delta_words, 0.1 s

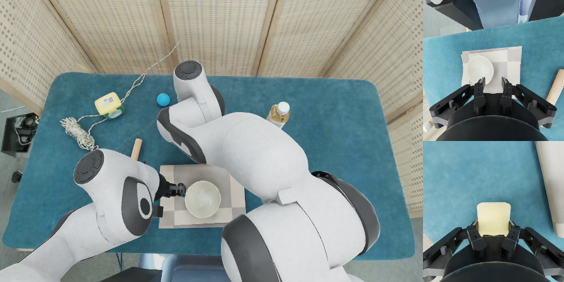R -59 812 383, -1 100 3, -39 2 -92, 66. L -110 723 107, 34 94 -1, -94 34 2, 42. Camera 862, 0 93 36, 100 0 0

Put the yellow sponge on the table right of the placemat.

R right 3 up 35 near 11 tipnear 2 tipright 1 open 1 L right 0 open 1
